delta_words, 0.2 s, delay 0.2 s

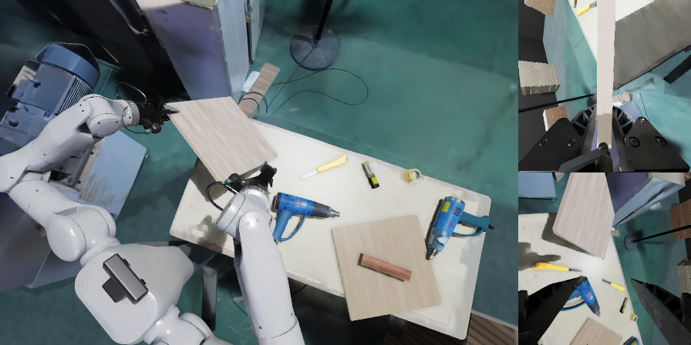R -1 711 124, 11 86 50, 56 -47 68, 82. L -296 838 384, 60 71 37, -56 70 -45, 18. Camera 1068, 0 98 19, 100 0 0

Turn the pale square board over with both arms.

R left 47 down 2 away 18 tipaway 0 L right 30 up 48 near 26 tipnear 8 ccw 8 tipleft 9 close 18
